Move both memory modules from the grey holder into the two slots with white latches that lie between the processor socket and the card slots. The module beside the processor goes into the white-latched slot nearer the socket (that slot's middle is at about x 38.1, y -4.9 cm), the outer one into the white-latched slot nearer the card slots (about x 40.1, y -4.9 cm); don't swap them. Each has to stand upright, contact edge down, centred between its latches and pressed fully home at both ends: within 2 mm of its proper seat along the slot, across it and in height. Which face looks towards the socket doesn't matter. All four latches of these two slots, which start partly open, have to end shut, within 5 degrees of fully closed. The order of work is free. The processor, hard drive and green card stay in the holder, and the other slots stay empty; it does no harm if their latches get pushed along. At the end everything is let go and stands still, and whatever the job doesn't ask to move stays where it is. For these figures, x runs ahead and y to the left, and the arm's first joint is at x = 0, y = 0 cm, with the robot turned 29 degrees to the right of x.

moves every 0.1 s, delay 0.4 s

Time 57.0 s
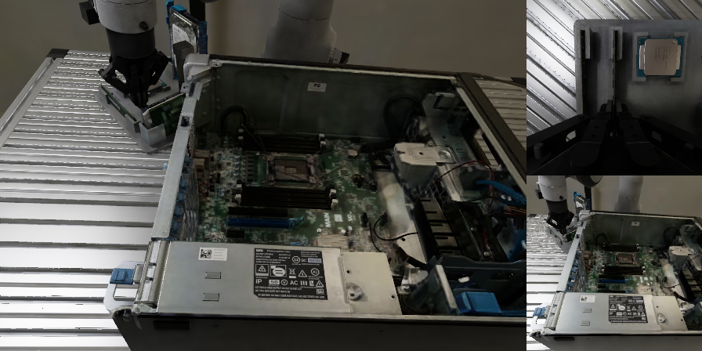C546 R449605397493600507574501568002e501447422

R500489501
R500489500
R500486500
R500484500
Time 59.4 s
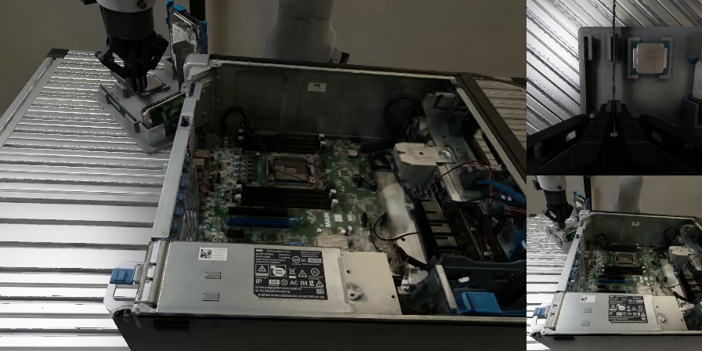C546 R449597397493600507574500567002e508444429

R499497499
R499494499500499500497
R501491497
R503489495499499499497
R508487490
R511486487498500498497
R511486487
R512486487
R512487488
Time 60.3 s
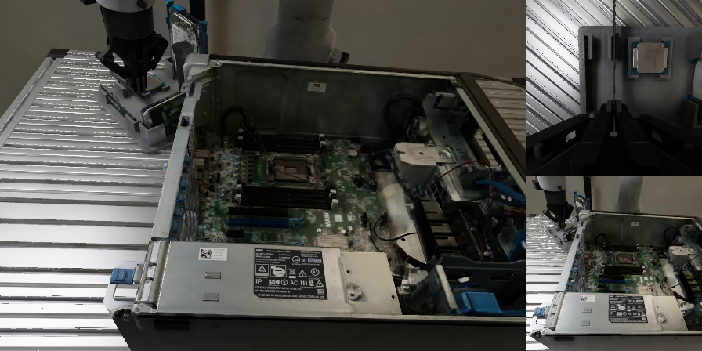C546 R449597397494600507573500568002e509444429

R512488489498500500497
R512489489
R512489490
R512489491498500499497
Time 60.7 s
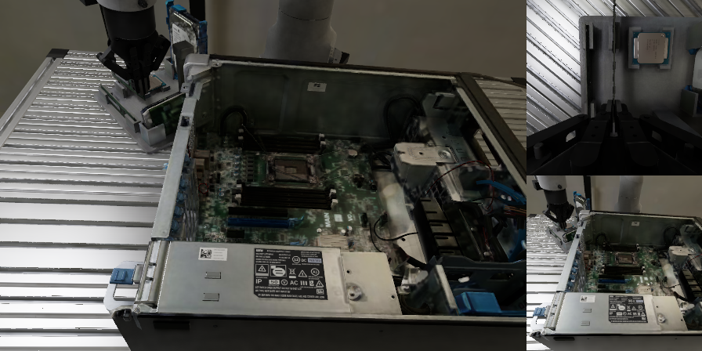C546 R451596394496600506573499568002e510443430

R512490491
R510490492
R509491494
R508491496
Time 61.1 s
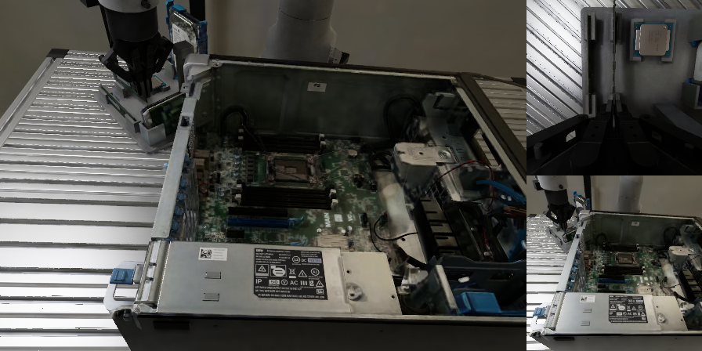C546 R453595392496600505573499569002e511443430

R507491497
R507491497
R507491497
R506491497
